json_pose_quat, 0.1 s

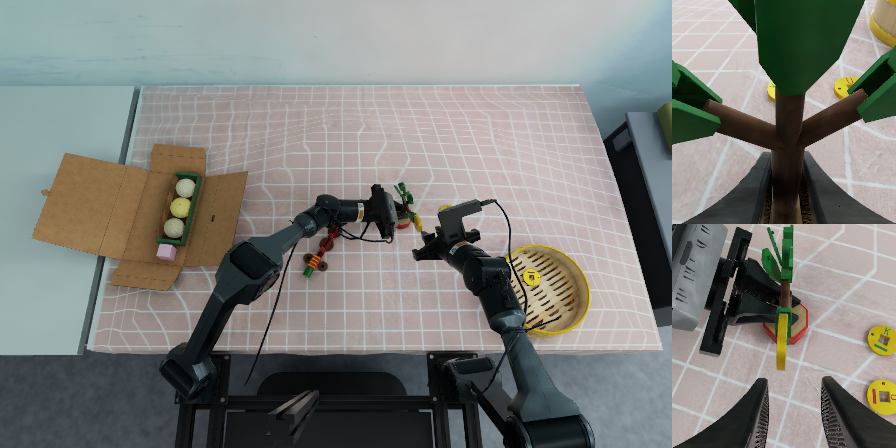R 297 -234 168, 59 20 -78, 32 -95 1, 27. L 397 -196 53, 14 -91 -40, -99 -15 -1, 13. Camera 6 -21 1016, 35 0 -94, 0 -100 0
{"right": {"position": [0.297, -0.234, 0.168], "rotation": [0.051, -0.931, -0.155, -0.326], "gripper": 0.027}, "left": {"position": [0.397, -0.196, 0.053], "rotation": [0.356, 0.633, -0.546, 0.418], "gripper": 0.013}}

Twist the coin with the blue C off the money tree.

{"right": {"position": [0.301, -0.229, 0.169], "rotation": [0.054, -0.931, -0.154, -0.328], "gripper": 0.028}, "left": {"rotation": [0.356, 0.633, -0.545, 0.418], "gripper": 0.000}}
